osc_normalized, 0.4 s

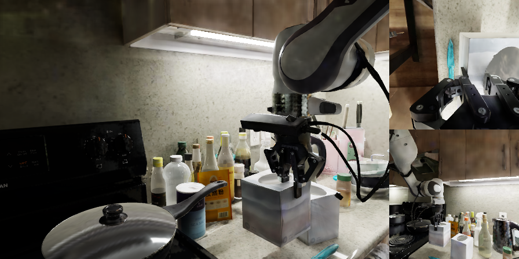R 457 7 185, 2 -2 -100, 100 1 2, 27. Camera 140 489 396, 81 -57 -13, -58 -82 -3

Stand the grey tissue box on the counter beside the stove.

[-0.010, -0.004, -0.217, -0.006, -0.005, -0.015, 0.39]
